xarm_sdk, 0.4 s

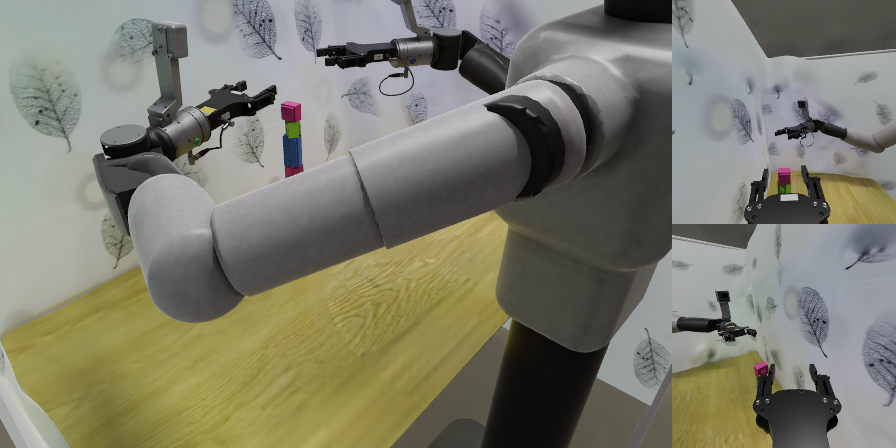R 586 -115 337, 47 88 -1, 88 -47 -1, 58. L 538 103 335, 24 -97 8, -97 -24 0, 57. Camera -182 620 632, 60 -59 -54, -70 -71 0
right.set_servo_cartesian([586.4, -115.0, 337.4, -122.8, -89.4, 4.8])
right.set_gripper_position(697)
left.set_servo_cartesian([537.9, 102.7, 335.2, 3.1, -85.6, 100.7])
left.set_gripper_position(694)

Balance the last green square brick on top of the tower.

right.set_servo_cartesian([586.2, -114.9, 337.2, -128.5, -89.4, 10.6])
right.set_gripper_position(695)
left.set_servo_cartesian([532.7, 124.0, 355.3, -3.5, -85.6, 107.6])
left.set_gripper_position(693)
